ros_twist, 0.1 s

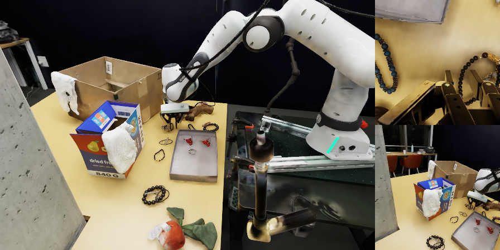R 678 -162 13, 0 1 -100, 94 33 0, 28. Camera 404 752 683, 17 -80 -57, -98 -21 0

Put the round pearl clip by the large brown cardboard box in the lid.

twist: {linear: {x: -0.005, y: 0.002, z: 0.005}, angular: {x: 0.00, y: 0.00, z: 0.00}}
gripper: {position: 0.028}
